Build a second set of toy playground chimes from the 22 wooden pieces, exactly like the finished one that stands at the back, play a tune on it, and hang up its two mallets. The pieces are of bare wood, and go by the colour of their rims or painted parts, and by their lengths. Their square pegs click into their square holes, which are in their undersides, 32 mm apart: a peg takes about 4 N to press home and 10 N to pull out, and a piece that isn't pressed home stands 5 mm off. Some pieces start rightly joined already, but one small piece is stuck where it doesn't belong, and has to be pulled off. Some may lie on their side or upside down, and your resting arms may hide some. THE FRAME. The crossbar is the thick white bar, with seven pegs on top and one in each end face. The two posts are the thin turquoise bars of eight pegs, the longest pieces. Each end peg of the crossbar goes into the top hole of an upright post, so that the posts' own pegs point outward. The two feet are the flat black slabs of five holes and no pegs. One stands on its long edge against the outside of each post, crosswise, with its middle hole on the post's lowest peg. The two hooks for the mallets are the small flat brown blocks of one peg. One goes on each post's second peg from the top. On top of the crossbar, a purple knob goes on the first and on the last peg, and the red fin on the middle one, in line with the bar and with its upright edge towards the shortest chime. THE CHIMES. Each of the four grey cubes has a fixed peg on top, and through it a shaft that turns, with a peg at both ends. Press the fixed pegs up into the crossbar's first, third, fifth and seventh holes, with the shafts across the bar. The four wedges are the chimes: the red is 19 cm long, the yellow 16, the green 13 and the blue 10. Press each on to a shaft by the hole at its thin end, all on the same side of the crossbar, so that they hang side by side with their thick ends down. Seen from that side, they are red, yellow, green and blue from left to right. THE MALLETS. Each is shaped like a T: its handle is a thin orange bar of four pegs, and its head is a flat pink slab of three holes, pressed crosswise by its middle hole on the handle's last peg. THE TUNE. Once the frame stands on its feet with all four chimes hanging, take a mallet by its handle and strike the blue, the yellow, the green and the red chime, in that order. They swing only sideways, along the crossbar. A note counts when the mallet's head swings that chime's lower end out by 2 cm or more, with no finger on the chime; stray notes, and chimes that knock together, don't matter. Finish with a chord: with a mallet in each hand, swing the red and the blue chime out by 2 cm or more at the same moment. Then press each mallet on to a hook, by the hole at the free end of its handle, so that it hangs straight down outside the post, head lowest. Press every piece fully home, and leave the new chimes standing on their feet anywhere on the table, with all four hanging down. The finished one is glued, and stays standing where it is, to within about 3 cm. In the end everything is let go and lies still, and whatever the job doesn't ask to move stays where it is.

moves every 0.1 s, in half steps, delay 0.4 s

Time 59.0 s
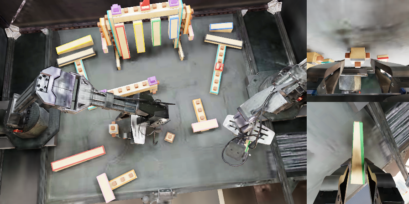C571 R580710289537591480579458455024 L465720302433574497494499600052

R502530485486494481490 L510386558510490426512
R497528490494498494490 L499376570511490421507
R493528492 L488376575513490421500
R494518494 L479378575513492421500
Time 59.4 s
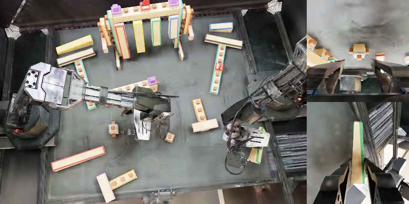C571 R588715283565571471567429476024 L471711305447585498492498600055

R494508495 L477382574513492421500
R494502495 L480402565512492425500
R492502494 L484422555512492429500
R494502495 L490450536509494443500
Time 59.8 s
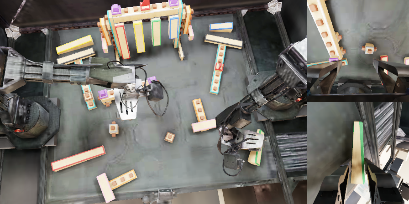C571 R588720282569566470563425480024 L471689316491600502485496599063

R494502495 L496472526507494454500
R494502494 L502492512504498474500
R494502495 L504502505501500489500
R494502495 L503508501
